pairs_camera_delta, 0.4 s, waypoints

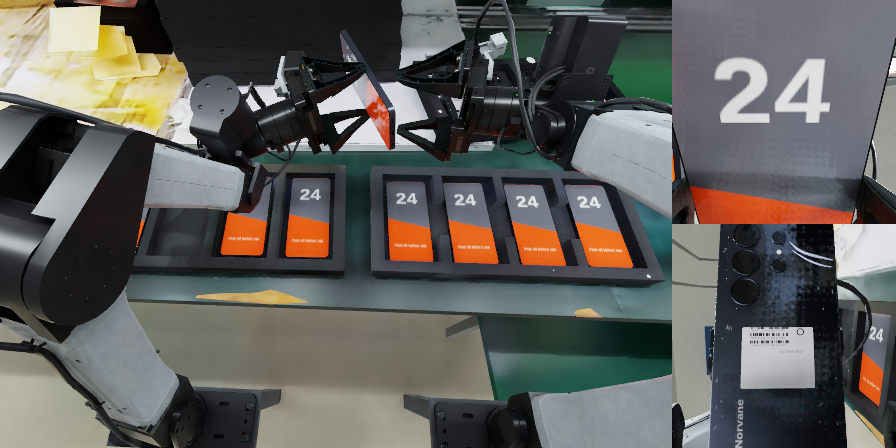R 95 -159 430, -95 -18 27, 18 39 90, 97. L 31 -180 450, 93 -36 -1, -16 -41 -90, 78. Camera 561, -1 -43 -90

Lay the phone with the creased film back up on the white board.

R: position x=-28 y=-5 z=+3 rotation rx=-0.3 ry=-0.7 rz=-0.3 grip=+1 | L: position x=+0 y=+0 z=+1 grip=-10
